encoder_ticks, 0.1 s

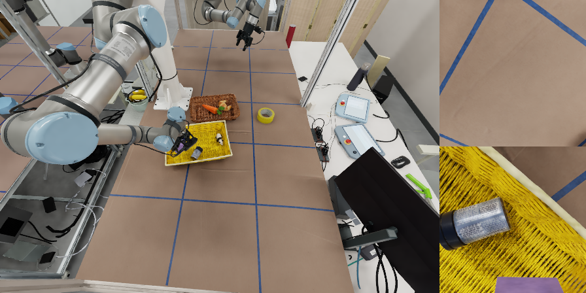R joints 23 -130 123 -37 115 113, 154 -535 117, -15 13 -98, -62 -78 0, 57. L joints -60 -122 -102 -59 -152 -63, 491 290 262, -36 -24 -90, 55 -84 0, 87. Camera 419 -1138 999, -4 57 -82, 100 6 0
2305,572,3451,1629,3360,3338,57,1360,656,887,1373,321,1336,87

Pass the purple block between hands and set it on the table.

2366,662,3537,1465,3388,3483,16,1427,556,958,1275,290,1158,87
